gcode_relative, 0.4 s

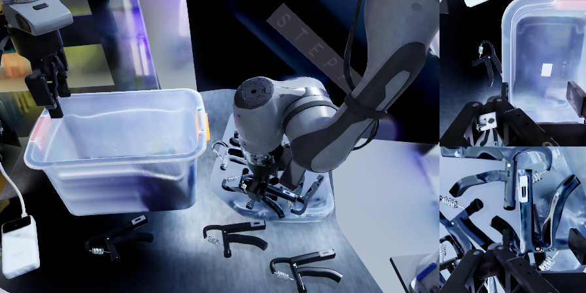R 259 -123 67, 22 -20 -95, -77 57 -30, 66. L 272 302 330, 0 0 -100, 100 1 0, 66. Camera -319 49 725, 74 -7 -67, -9 -100 0

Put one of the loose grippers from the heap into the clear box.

T1 G91 G1 X1.4 Y-1.5 Z-9.8 A0.4 B0.1 C-0.1 S66.2
T2 G91 G1 X0.0 Y0.0 Z0.0 A0.0 B0.0 C0.0 S65.6
